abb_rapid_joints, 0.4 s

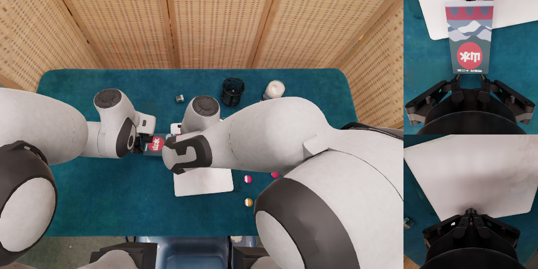R joints 10 24 20 -136 8 165 70, 442 44 37, 0 21 -98, -100 6 1, 1. L joints 0 17 -3 -146 -2 162 46, 446 220 33, -1 -2 -100, -100 4 1, 47. Camera 159 -22 860, 37 1 -93, 4 -100 0
T_ROB_R: MoveAbsJ [10.3,24.4,20.3,-135.7,8.0,164.8,69.6], vmax, fine, tool0;
T_ROB_R: g_MoveTo 1.2;
T_ROB_L: MoveAbsJ [-0.3,16.6,-2.9,-146.1,-2.2,162.0,45.8], vmax, fine, tool0;
T_ROB_L: g_MoveTo 46.8;

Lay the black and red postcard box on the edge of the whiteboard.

T_ROB_R: MoveAbsJ [15.2,23.1,18.0,-137.9,6.8,166.0,74.9], vmax, fine, tool0;
T_ROB_R: g_MoveTo 0.3;
T_ROB_L: MoveAbsJ [-3.1,17.0,-3.1,-148.0,-0.7,164.9,44.2], vmax, fine, tool0;
T_ROB_L: g_MoveTo 47.0;
